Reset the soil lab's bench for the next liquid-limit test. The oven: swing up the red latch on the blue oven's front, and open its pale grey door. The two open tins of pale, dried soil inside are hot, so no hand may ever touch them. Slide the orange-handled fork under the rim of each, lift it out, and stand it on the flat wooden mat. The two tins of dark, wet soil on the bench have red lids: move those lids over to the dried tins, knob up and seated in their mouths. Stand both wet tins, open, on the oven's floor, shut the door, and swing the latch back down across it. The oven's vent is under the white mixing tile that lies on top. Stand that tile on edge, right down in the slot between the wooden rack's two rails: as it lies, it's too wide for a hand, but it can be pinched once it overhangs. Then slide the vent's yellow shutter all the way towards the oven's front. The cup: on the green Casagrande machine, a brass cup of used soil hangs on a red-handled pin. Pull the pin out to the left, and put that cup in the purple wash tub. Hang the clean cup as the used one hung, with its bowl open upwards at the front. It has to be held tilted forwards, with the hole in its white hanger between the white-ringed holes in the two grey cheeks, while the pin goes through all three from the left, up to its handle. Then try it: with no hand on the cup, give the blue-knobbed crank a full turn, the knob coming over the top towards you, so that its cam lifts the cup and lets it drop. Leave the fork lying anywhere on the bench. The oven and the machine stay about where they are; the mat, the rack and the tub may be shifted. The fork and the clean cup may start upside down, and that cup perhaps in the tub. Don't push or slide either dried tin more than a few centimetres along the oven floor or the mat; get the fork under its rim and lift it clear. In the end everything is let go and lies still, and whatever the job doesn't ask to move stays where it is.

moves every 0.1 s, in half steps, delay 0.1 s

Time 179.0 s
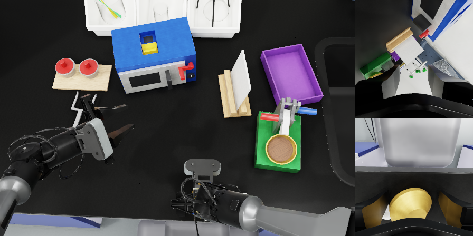C565 R505706287497599515400496505085 L462668331575534557477433570043

R522488538511500493500 L497504508496496496500
R521488528509500493500 L497504506
R520488520505500493500 L498502502
R522486514503500494500
R521486510503500494500
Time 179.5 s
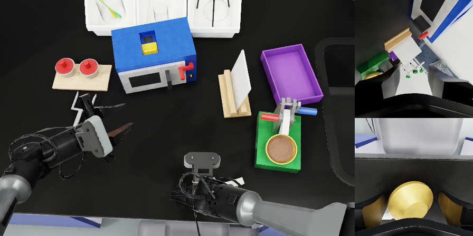C565 R505707292497598519400496505085 L462668332574534558474435571043

R521486508503498494500
R521486508503498494500
R521486508503498494500
R519488506503500494500
R516490502
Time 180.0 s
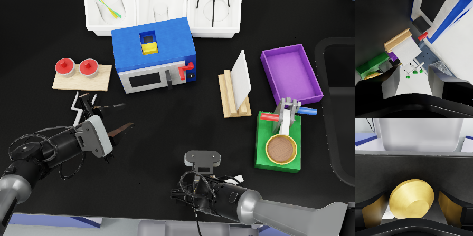C565 R506706293497598521400496504085 L461668332574534558474435571043

R512492499
R508496499
R506500497
hold
hold
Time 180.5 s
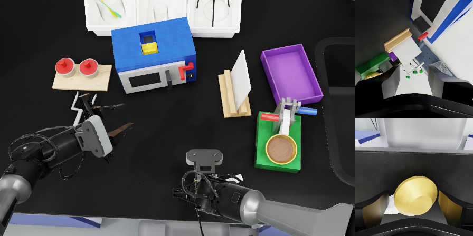C565 R507705293499598522400498504085 L461668332574534558474435571043

hold
R500508502500498500481
R498514504502496500481
R495516507506494499489
R495522509506492499500
R494522505504494500500
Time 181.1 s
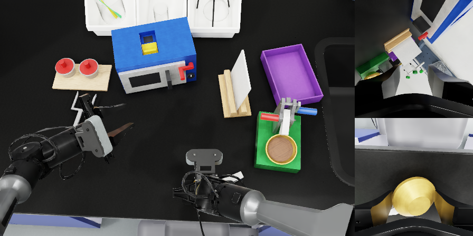C565 R507705294499597523400498503070 L461669332574534558474435571043

R496520500
R500520498500496496506
R500520496
R500520496
R500520496
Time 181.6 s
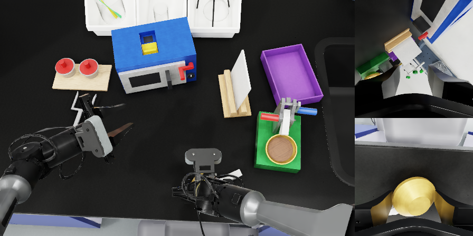C565 R506705295498597525400497501070 L461668332574534558474435571043

R500520496
R500520496
R502518496
R502518496
R502518496
R501518494
R502518496
R502512496498500498516
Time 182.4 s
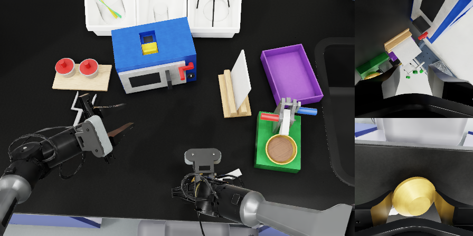C565 R506705295498597526400497501070 L461668332574534558474435571043

R502506498498500498516
R502500500498500498510
R496488502
R496486517512508501500
R495484529524518500500
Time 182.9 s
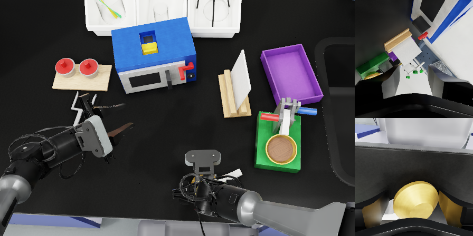C565 R507707295500597525400500501085 L461668332574534558474435571043

R496486537532526501500
R496486537534526501500
R495486531528520499500
R496486522520516500500
R497484514512508499500
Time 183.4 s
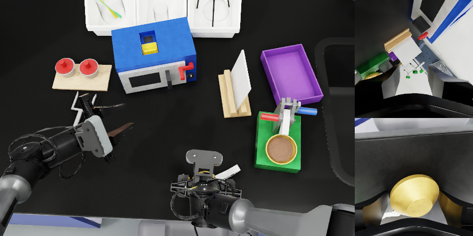C565 R507707300505591541401499515085 L461668332574534558474435571043

R497484510508504499500
R499484508
R499484508
R499484506
R498486504
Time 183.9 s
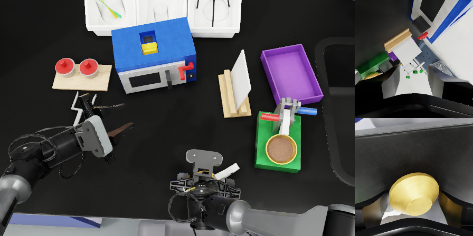C565 R507707301506590544401499517085 L461668332574534558474435571043

R500490504
R500492502
R500494502
R498496500
hold
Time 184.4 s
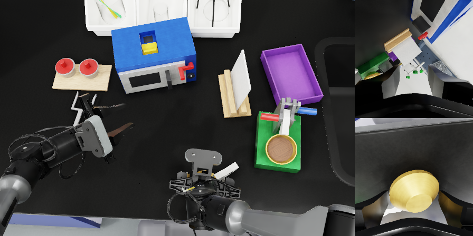C565 R507706302507589545401499517085 L461668332574534558474435571043

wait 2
R500498500500500502465
R500500500500500500465
R500502500500500500476
R500502500500500500476
R500502500500500500476
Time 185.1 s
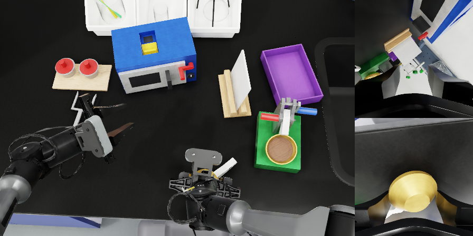C565 R507705302507589545401499517075 L461668332574534558474435571043

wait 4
R500488502
R501476506
R500460516500492502490
R497446526500484502490
R491454545500462502490
R486466560502444502490
R479476570504428504490
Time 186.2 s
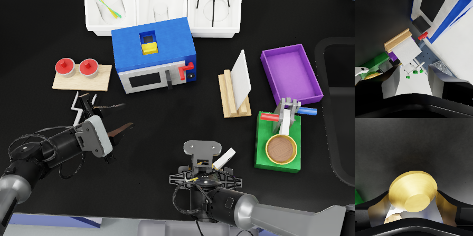C565 R507699306502589546400500505075 L461668332574534558474435571043

R469480575505422508490
R470480577507420509490
R468476582507420509490
R469476571507434511490
R470478563507446511490
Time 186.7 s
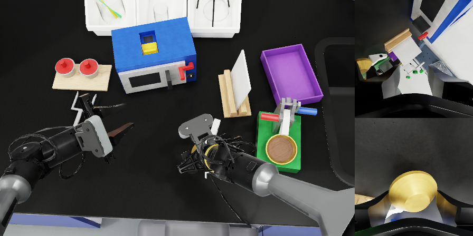C565 R506698320482590539410501456075 L461668332574534558474435571043

R470478557509456513490
R468474560512462515490
R469474573512450515490
R472474585511440513490
R476476585509438511490
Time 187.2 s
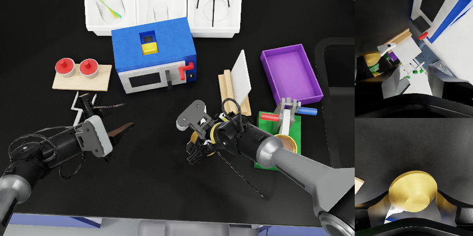C565 R505699329470591528432501426075 L461668332574534558474435571043

R479476574507442511490
R480474556505458512490
R478470542505472514490
R477468530506490516490
R478466522506500516490
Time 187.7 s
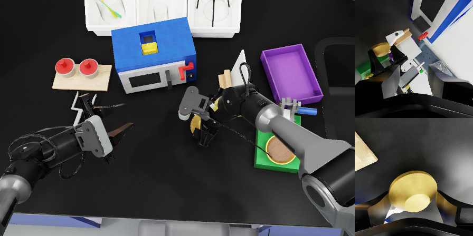C565 R505701338464592514464500407075 L461668332574534558474435571043

R478466518506506518490
R478464518506508518490
R478464518506508518490
R480466518506508518490
R482468518506508516490
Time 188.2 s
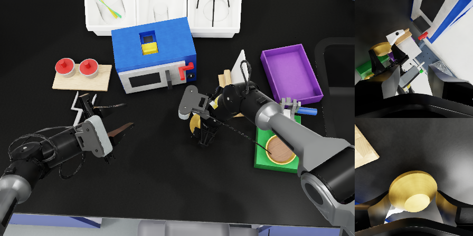C565 R504701339463592513465499406075 L461668332574534558474435571043

R485474516505506512490
R489478511505504508490
R493486507504502504490
R498494502
hold
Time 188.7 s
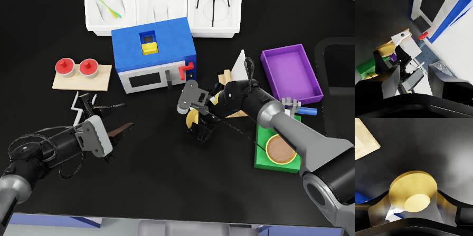C565 R502697341458589516463499407075 L461668332574534558474435571043

hold
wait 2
R495490486489512509490 L500500500500500500493
R489478475480524520490 L500500500500500500493
R484460459465544536490
R483448447452556545490
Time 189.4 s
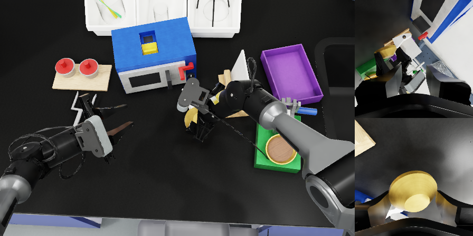C565 R501694339454587516456493410075 L461668332574534558474435571037

R480440446445562550490
R478436446441564552490
R480430458437560555490 L515494505497504494500
R481426470435558557490 L529486507495508490500
R482418484436554559490 L553474511490514483500
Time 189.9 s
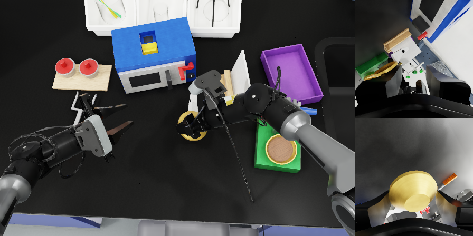C565 R497680332433573515433450445075 L462668332574533558474435571037

R483414488434550561490 L576468512486520477500
R487406491434546563490 L588464511481522474500
R489402493434542565490 L591462509479524474500
R496394496435538569490 L593464505477522474500
R498390498435534571490 L593466501477522476500
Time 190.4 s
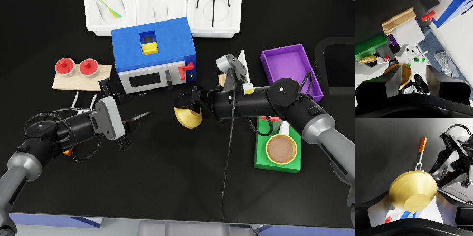C565 R496662334416550523448415496075 L476662335584529545476446580037

R500402496442526564490 L574474499482518480500
R499414494452518557490 L556478496486514483500
R497446488468506539490 L534484495493508489500
R492470485481496526490 L520488496497506492500
R488486483489490515490 L512488495499504494500
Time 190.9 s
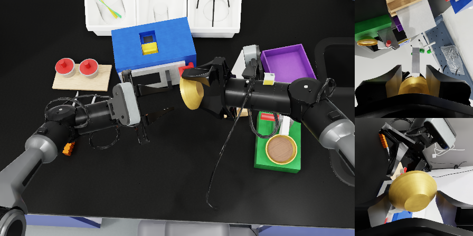C565 R498646337410529533480406529075 L487659336590525534479456587037

R486492481491488513490 L510490495
R486494479491488511490 L508490495
R486492479493488511490 L508490495
R488494483493488511490 L508492497
R491498487495492507490 L504494498
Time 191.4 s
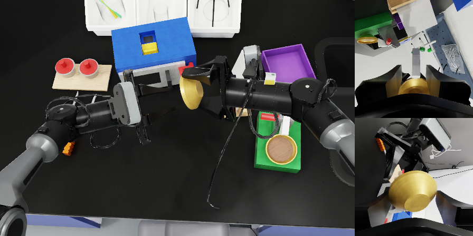C565 R498645336409527532483406531075 L488659336591524533479457588037

R493502493496494504490 L502496500
R498504496
R498502498
hold
hold
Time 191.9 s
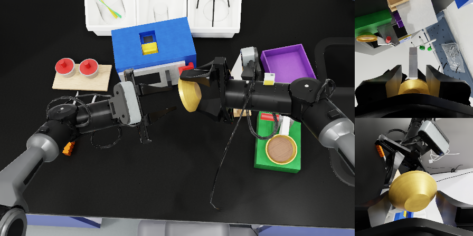C565 R497645335407525528485407533075 L488658336592523533479457588037

hold
L512502503
L525504506
L537506510498498502500
L542510518
L540512520
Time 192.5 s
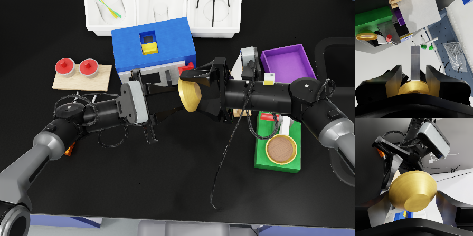C565 R497645335407525528485407532075 L493658336592523531480458588037

L536512520
L530510517
L524508516
L517504512
L511502509
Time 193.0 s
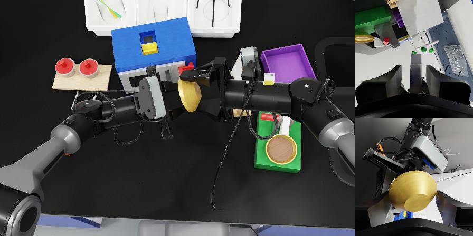C565 R497645335407525528485407532075 L500661339592524532479459589037

L505500506
hold
L498496502
L498496502
L498496502
